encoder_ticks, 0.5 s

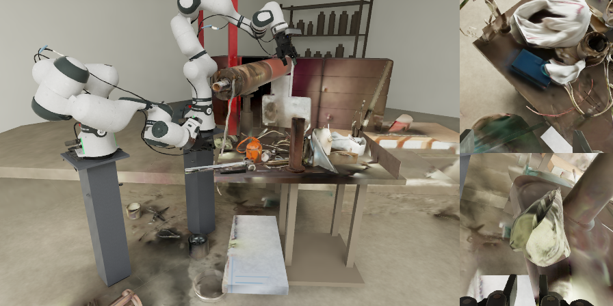R joints 134 -81 -127 -144 -33 182 -113, 310 104 30, -16 87 -46, 81 38 44, 24. L joints 21 -29 29 -138 -10 130 54, 352 648 386, 47 -2 -88, -1 -100 1, 89. Camera 1351 -770 505, -68 65 -35, 69 72 0
3577,1121,598,405,1668,4120,762,24,2286,1723,2378,476,1934,3527,2663,89

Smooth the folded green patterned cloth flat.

3731,1207,599,385,1689,4242,804,89,2286,1723,2378,476,1934,3527,2663,89
